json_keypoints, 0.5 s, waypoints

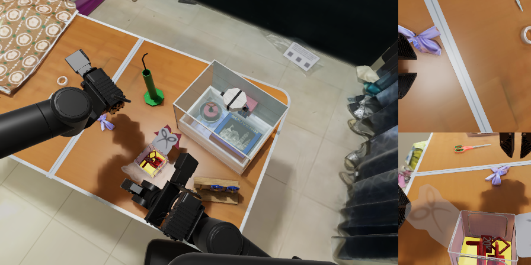R 252 259 94, 27 72 -64, -23 -60 -77, 0. L 491 383 77, 27 32 -91, 77 -64 1, 18. Camera 145 46 813, 37 6 -93, 15 -99 0
{"right": {"points": [220.1, 172.9, 171.0, 254.8, 265.0, 101.7, 250.2, 253.1, 86.3]}, "left": {"points": [458.0, 345.6, 186.1, 505.4, 371.4, 77.3, 476.5, 395.5, 77.0]}}

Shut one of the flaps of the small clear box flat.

{"right": {"points": [255.6, 152.9, 193.7, 303.9, 238.8, 124.5, 297.5, 227.5, 109.0]}, "left": {"points": [436.5, 382.7, 135.6, 493.9, 400.5, 26.7, 442.8, 442.2, 26.5]}}
